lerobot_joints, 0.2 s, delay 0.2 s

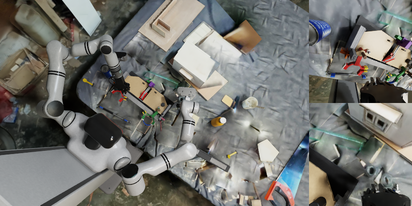R joints 62 82 -129 -53 -101 -73 172, 454 -213 32, 15 10 -98, 56 -83 0, 18. L joints -67 -65 130 76 -121 -88 -69, 280 103 170, -28 -40 -88, 48 -85 23, 12. Camera 179 -200 1321, 14 11 -98, 63 -78 0
{"right_j1.pos": 61.8, "right_j2.pos": 82.4, "right_j3.pos": -129.0, "right_j4.pos": -52.9, "right_j5.pos": -100.6, "right_j6.pos": -72.7, "right_j7.pos": 172.0, "right_grip.pos": 28, "left_j1.pos": -66.7, "left_j2.pos": -65.4, "left_j3.pos": 129.5, "left_j4.pos": 75.5, "left_j5.pos": -120.8, "left_j6.pos": -87.8, "left_j7.pos": -69.5, "left_grip.pos": 19}

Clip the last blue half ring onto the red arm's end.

{"right_j1.pos": 61.6, "right_j2.pos": 84.5, "right_j3.pos": -129.4, "right_j4.pos": -49.7, "right_j5.pos": -101.1, "right_j6.pos": -70.9, "right_j7.pos": 170.3, "right_grip.pos": 28, "left_j1.pos": -66.7, "left_j2.pos": -65.4, "left_j3.pos": 129.5, "left_j4.pos": 75.5, "left_j5.pos": -120.8, "left_j6.pos": -87.8, "left_j7.pos": -69.5, "left_grip.pos": 19}
